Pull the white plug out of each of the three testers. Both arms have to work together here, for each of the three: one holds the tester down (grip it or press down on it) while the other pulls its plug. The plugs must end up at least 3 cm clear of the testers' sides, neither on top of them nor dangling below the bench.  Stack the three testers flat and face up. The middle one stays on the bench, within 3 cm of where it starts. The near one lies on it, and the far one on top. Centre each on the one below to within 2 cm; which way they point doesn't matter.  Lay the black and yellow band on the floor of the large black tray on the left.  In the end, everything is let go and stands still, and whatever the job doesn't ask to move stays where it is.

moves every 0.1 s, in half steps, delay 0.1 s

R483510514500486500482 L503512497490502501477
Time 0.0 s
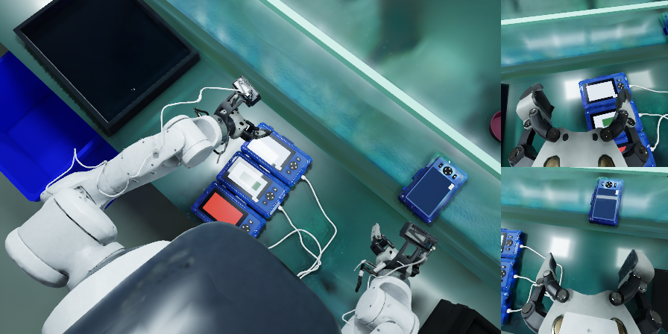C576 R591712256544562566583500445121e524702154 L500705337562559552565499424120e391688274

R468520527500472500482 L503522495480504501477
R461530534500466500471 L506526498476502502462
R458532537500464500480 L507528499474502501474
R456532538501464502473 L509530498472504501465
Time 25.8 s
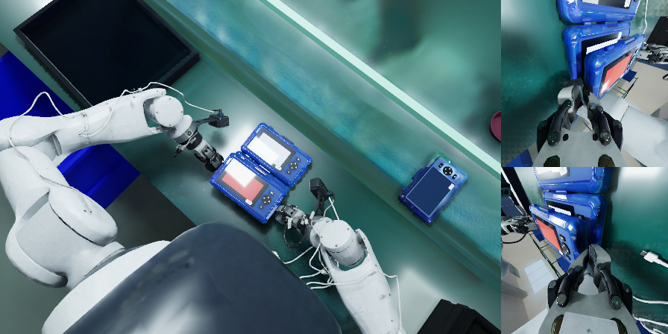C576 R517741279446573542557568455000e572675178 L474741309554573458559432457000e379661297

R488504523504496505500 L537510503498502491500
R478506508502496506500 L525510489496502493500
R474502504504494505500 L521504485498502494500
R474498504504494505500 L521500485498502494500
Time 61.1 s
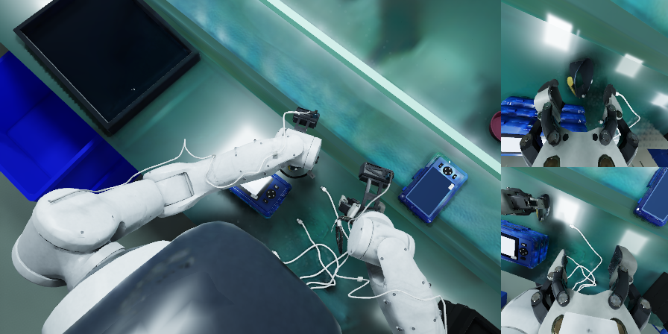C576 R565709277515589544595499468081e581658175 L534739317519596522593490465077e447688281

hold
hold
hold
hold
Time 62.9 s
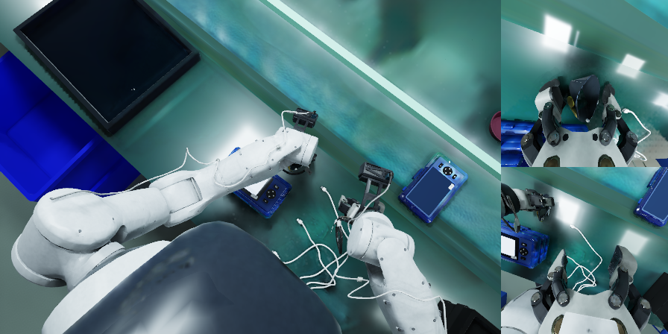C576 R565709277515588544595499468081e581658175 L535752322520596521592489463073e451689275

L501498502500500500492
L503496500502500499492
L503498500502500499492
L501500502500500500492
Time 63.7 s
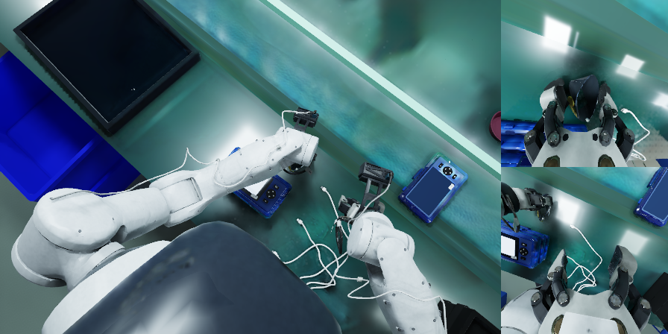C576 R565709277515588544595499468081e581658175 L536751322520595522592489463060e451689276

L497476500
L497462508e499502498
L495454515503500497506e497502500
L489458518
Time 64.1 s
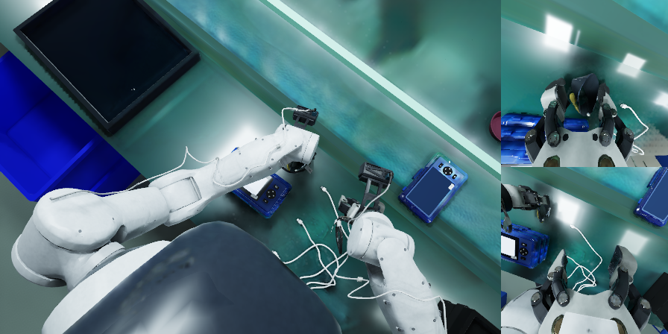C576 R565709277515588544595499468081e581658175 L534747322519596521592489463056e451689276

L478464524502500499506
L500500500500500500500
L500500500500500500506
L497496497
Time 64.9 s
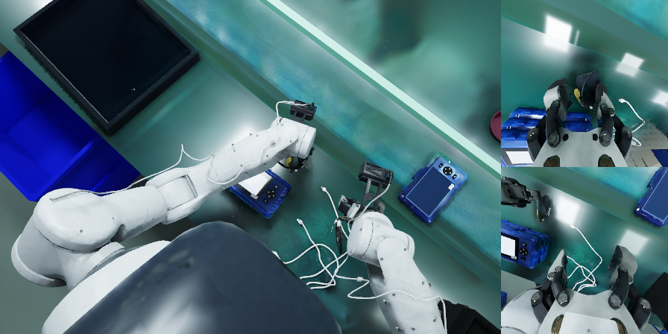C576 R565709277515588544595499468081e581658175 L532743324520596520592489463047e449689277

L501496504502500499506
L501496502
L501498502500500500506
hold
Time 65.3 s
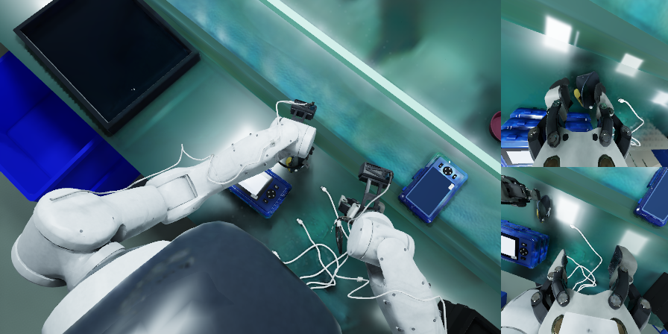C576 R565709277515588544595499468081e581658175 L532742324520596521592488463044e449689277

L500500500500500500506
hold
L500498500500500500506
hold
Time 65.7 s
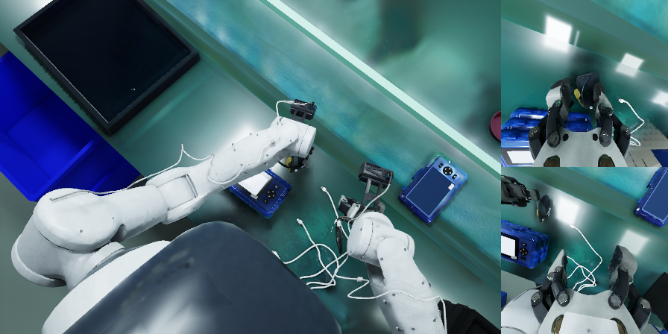C576 R565709277515588544595499468081e581658175 L532742324520596520592488463039e449689277

L500500500500500500506
L498500501
L498500501500500500506
hold
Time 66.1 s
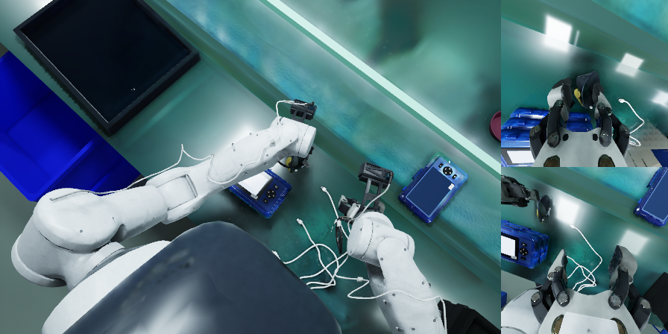C576 R565709277515588544595499468081e581658175 L532742324520596520592488463035e449689277

L500500500500500500506
hold
L500500500500500500506
hold
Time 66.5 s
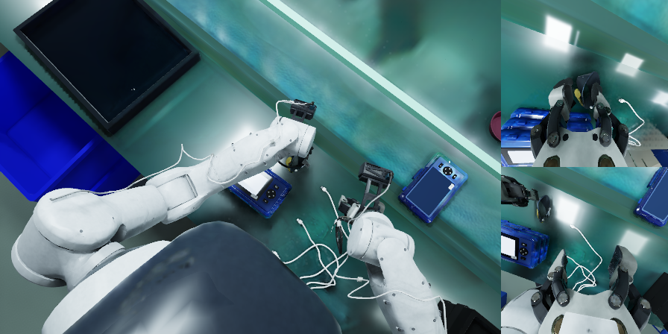C576 R565709277515588544595499468081e581658175 L532742324520596520592488463031e449689277

L500500500500500500506
hold
L500500500500500500506
hold
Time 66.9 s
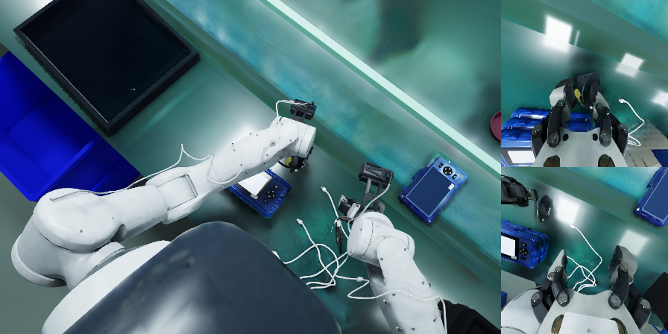C576 R565709277515588544595499468081e581658175 L532742324520596520592488463027e449689277

L500500500500500500506
hold
L500500500500500500506
hold
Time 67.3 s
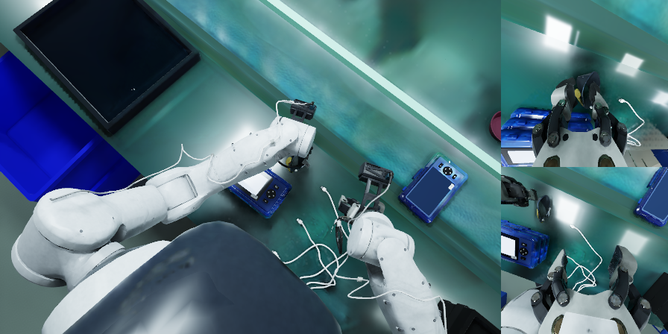C576 R565709277515588544595499468081e581658175 L532742324520596520592488463023e449689277

L500500500500500500506
hold
L500500500500500500506
hold
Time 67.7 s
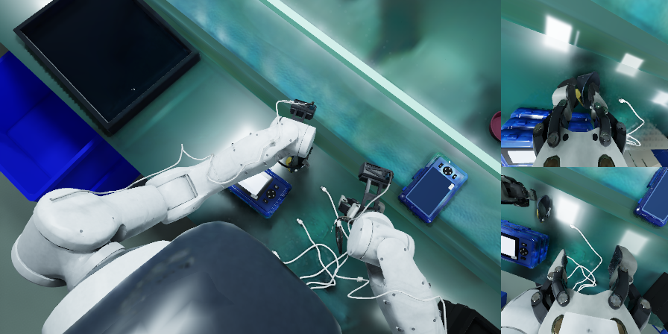C576 R565709277515588544595499468081e581658175 L532742324520596520592488463019e449689277

L500500500500500500506
hold
L500500500500500500506
hold
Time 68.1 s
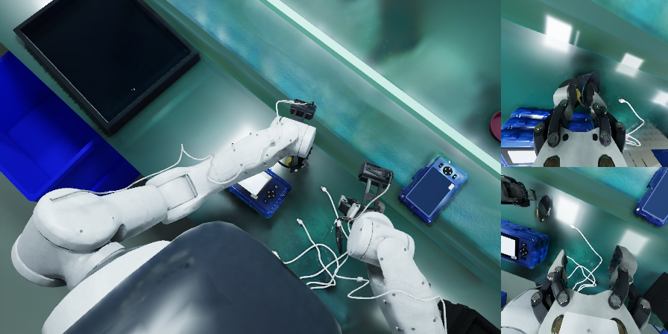C576 R565709277515588544595499468081e581658175 L532742324520596520592488463015e449689277

L500500500500500500506
hold
L500500500500500500506
hold
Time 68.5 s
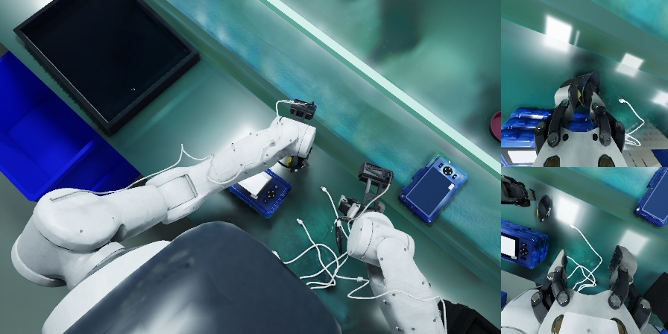C576 R565709277515588544595499468081e581658175 L532742324520596520592488463011e449689277

L500500500500500500506
hold
L500502500500500500506
hold
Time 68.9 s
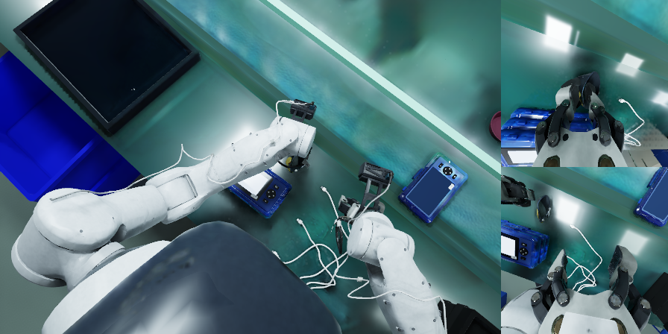C576 R565709277515588544595499468081e581658175 L532742324520596521592488463007e449689277

L500500500500500500506
hold
L500500497500500500506
L500500497
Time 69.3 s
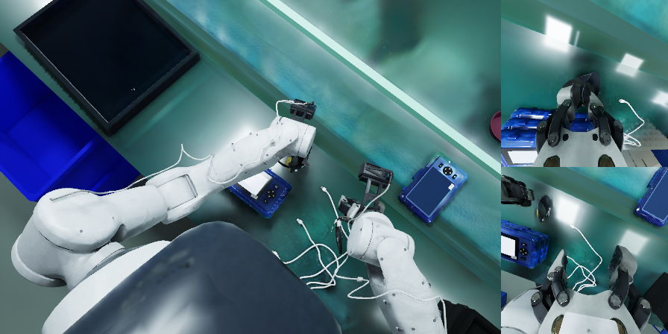C576 R565709277515588544595499468081e581658175 L532742324520596521592488463003e449689277

L500500500500500500506
hold
L500500500500500500506
hold
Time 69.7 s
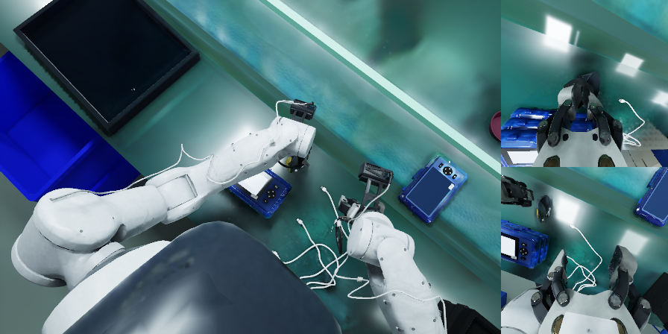C576 R565709277515588544595499468081e581658175 L532742324520596521592488463000e449689278

hold
L500500497501514502514
L500498497501528502509
L499498498500534503514
L500496500501536502508
L500496500501538502515
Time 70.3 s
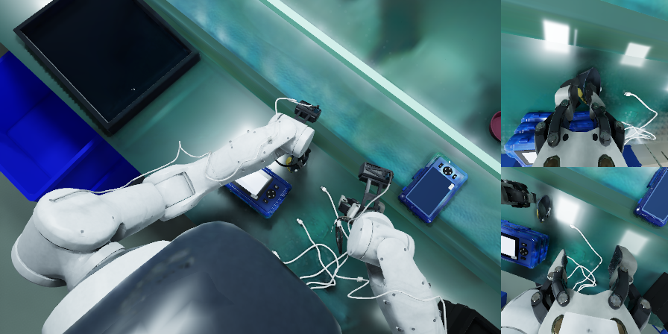C576 R565709277515588544595499468081e581658175 L532742323523596516583490445013e447689280

L499496498503538503511e483488536
L498494501503538503516e484484540
L498496504503540503511
L500496503503540503516
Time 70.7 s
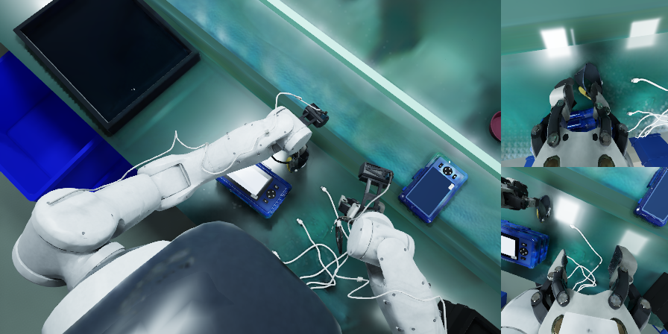C576 R565709277515588544595499468081e581658175 L532742322525596509564491424031e444687285

L498496501503538503511
L497496500501538502516
L497496500500538503511e491476539
L498498501501538504517e493472543
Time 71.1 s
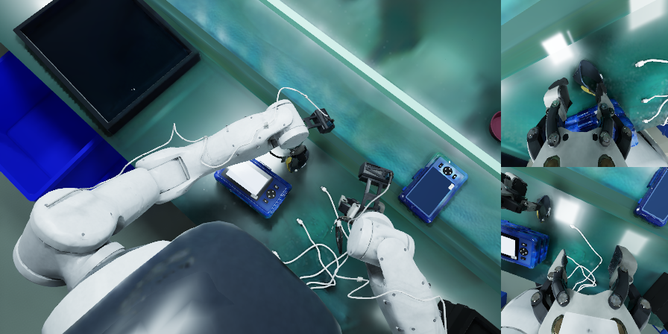C576 R565709277515588544595499468081e581658175 L532742320525597500537491408052e444684290

L498496507505538503512
L500496500503538503516
L500496500501538502511
L498496501501538502516e500470534
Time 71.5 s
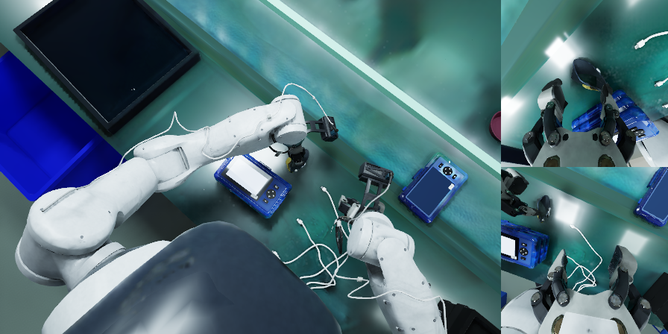C576 R565709277515588544595499468081e581658175 L532741320523597495509493401071e444680296

L498496501501538502511e500466537
L495496507504538505516
L500496503503538503511
L500496500501538502516
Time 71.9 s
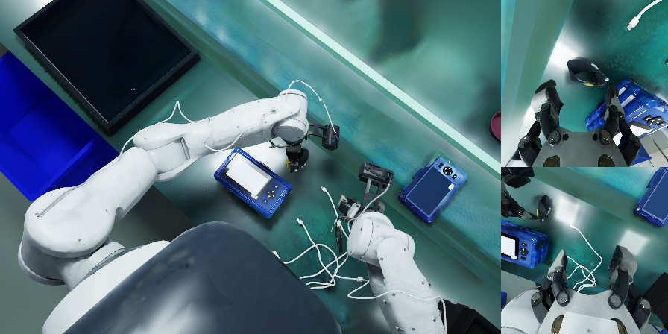C576 R565709277515588544595499468081e581658175 L531741319519598491485493401088e445675301

L502496496501538502511e514464525
L502496496501538502516e514458528
L497496508504540505511
L498496504503538503516
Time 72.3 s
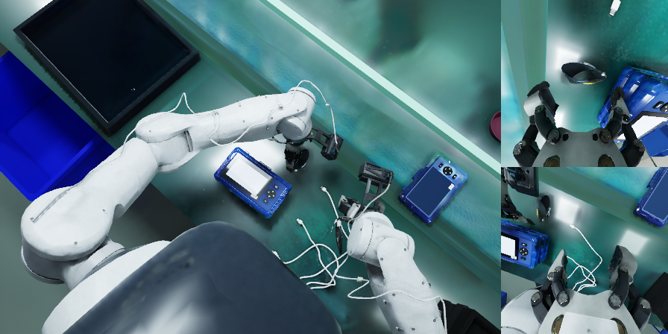C576 R565709277515588544595499468081e581658175 L530741318514598486454493411109e448669305

L503494497501536502511
L503496497500520500507e513474512
L503498500e505480512
L498498510
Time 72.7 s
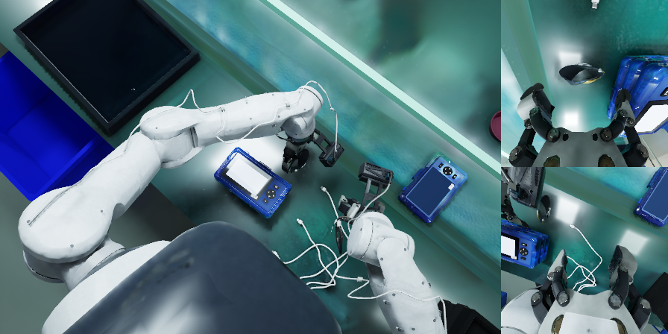C576 R565709277515588544595499468081e581658175 L531740317511598483441493420119e450666306

L500498506
hold
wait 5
L506518495498504501500
L511536491498506501500
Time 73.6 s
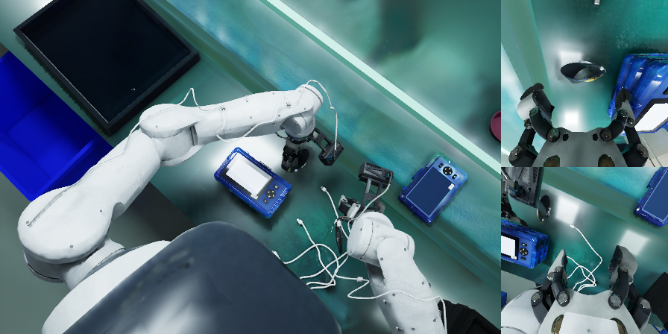C576 R565709277515588544595499468081e581658175 L531741318511598484440493420119e451665306

L514544485500506503500
L513544484500506503500e534492487
L508532488e524486495
L500518500
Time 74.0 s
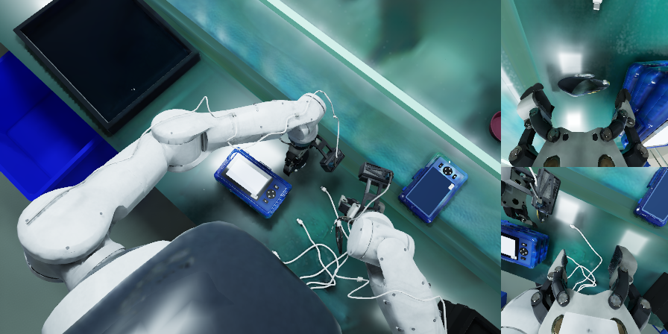C576 R565709277515588544595499468081e581658175 L534748315509598482437492422119e456665303

L501512502
L503514497
L502510496500502500494
L499504496500502500494e503494503
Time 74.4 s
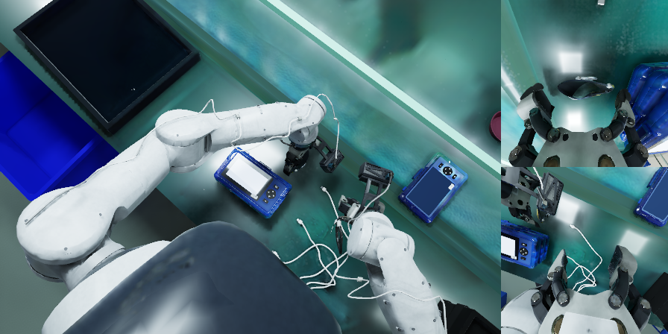C576 R565709277515588544595499468081e581658175 L534751316509598483437493423118e458664303

L499502496500500500487e501494504
L498500501500500500487
L500500500500500500487
L502500499500500500487
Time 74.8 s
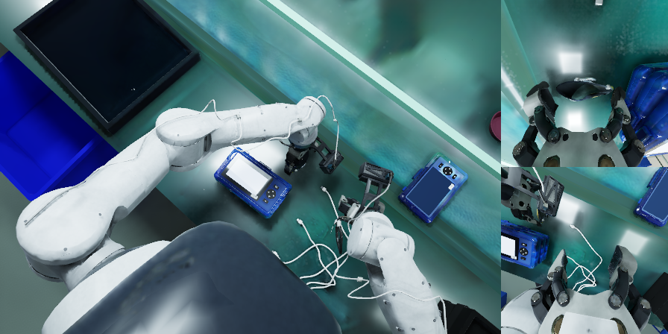C576 R565709277515588544595499468081e581658175 L534751316509598483437492423102e458663303

L502500499500500500487
L502500499500500500487
L502500499500500500487
L502500499500500500494
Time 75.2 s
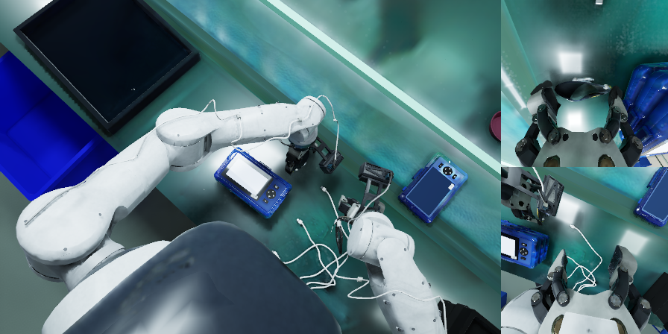C576 R565709277515588544595499468081e581658175 L534751316509598483437492423096e458663303

L500500500500500500494
L500500500500500500494
L500500500500500500504
L500492500
L500482500
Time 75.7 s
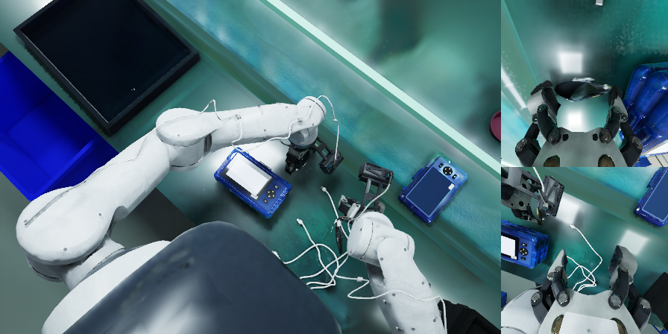C576 R565709277515588544595499468081e581658175 L534751315509598483437492423096e458663303

L500474503
L501472504
L501472502e493476519
L501472502e493474519
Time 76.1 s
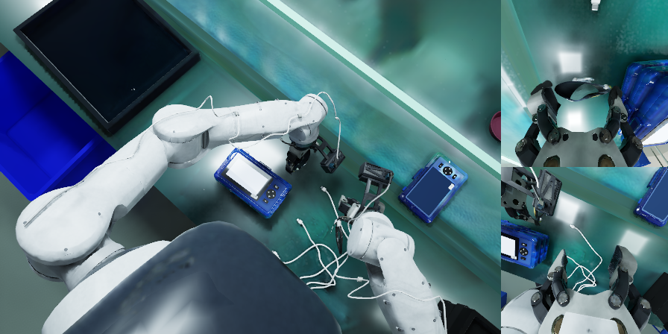C576 R565709277515588544595499468081e581658175 L534746314509598482437491423096e456661305

L497482508
L497494505
hold
hold
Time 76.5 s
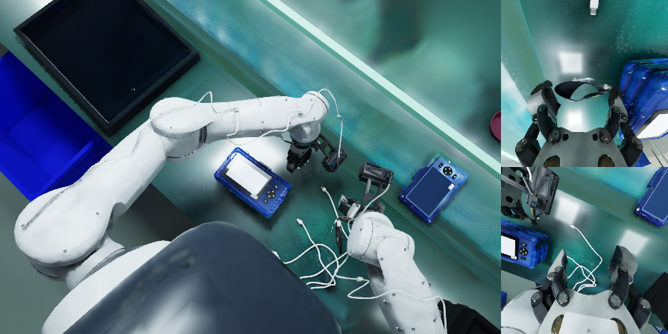C576 R565709277515588544595499468081e581658175 L534744315509598483437492423096e454659308

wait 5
L482500516500494500500
L464498531500486500500
L447500546500480500500
L443500544499480498500
L446500541498480501500
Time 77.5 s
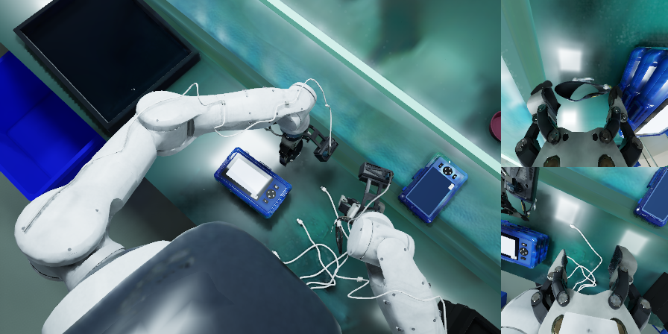C576 R565709277515588544595499468081e581658175 L526743322511598484445493417096e448658311

L446500541498480501500
L447498543500480500500
L444500546500480500500
L446500541500480500500
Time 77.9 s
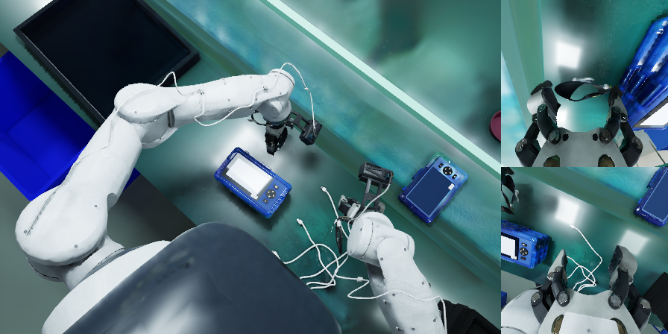C576 R565709277515588544595499468081e581658175 L514743333513598486459492409096e436658315

L446498539500480500500
L443498538499480498500
L443498538499480498500
L440498538500478500500
